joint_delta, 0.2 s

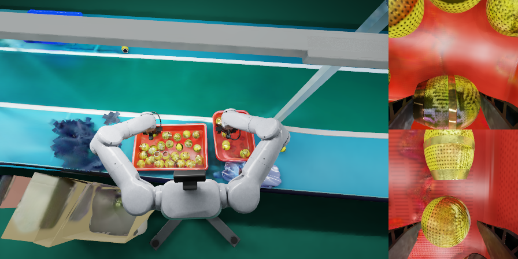R joints 12 -55 -56 -88 -24 -31 30, 406 -232 51, 0 -1 -100, 0 100 -1, 64. L joints -6 -54 53 -83 26 -27 -33, 434 259 29, 6 5 -100, -9 100 5, 63. Camera -14 -18 1310, 34 0 -94, -3 -100 -1

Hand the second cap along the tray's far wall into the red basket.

R513507500488504495505501 L486505500488494497491462
